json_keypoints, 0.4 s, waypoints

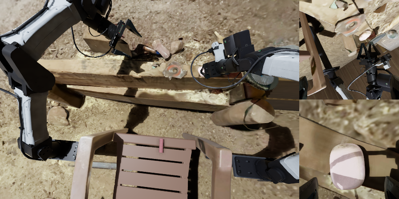R 421 -246 56, 46 17 -87, 35 -94 0, 73. L 445 116 167, -8 -78 -61, 76 -45 47, 92. Camera 60 1 564, 34 6 -94, 8 -100 -4
{"right": {"points": [365.8, -266.3, 161.2, 404.2, -202.1, 56.5, 437.2, -289.2, 56.5]}, "left": {"points": [455.3, 210.4, 240.9, 487.5, 91.0, 193.7, 403.1, 141.5, 140.7]}}

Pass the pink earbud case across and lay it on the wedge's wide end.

{"right": {"points": [381.8, -259.1, 124.3, 415.0, -192.5, 19.0, 454.1, -278.5, 19.3]}, "left": {"points": [455.7, 209.7, 241.5, 488.1, 89.9, 194.9, 403.7, 140.9, 140.9]}}
